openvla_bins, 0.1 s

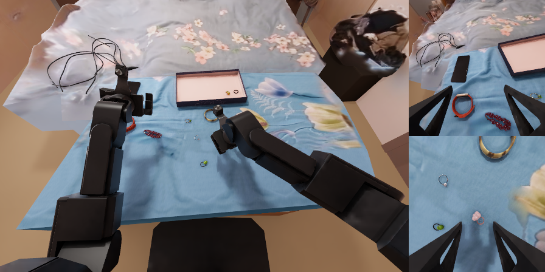R 72 27 581, -12 32 94, 88 -39 25, 58. L -239 -131 557, -8 -45 89, 99 9 13, 99. Base. Camera 550, 0 -51 -86

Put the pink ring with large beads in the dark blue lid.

127 127 128 129 127 128 150 128 128 128 128 128 128 253 128 128 128
